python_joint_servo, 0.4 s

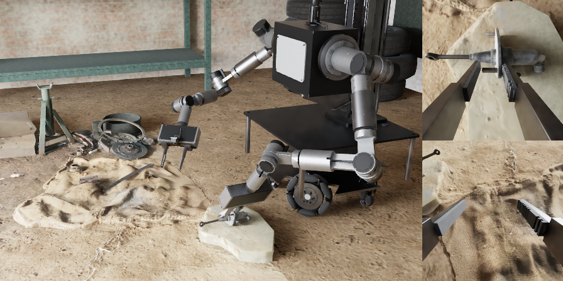R joints 136 -62 -139 -70 77 47 -36, 513 -147 111, 44 62 -65, 81 -58 -1, 70. L joints -107 -55 144 -100 -55 51 42, 401 214 59, 13 -58 -80, -99 -15 -5, 27. Camera 976 1621 881, -32 -88 -34, -94 34 0
right.servo_j([2.379, -1.085, -2.434, -1.221, 1.338, 0.829, -0.634])
right.gripper.move(0.070)
left.servo_j([-1.869, -0.961, 2.520, -1.743, -0.964, 0.890, 0.728])
left.gripper.move(0.027)

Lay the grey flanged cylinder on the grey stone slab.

left.servo_j([-1.869, -0.962, 2.520, -1.741, -0.964, 0.886, 0.730])
left.gripper.move(0.055)
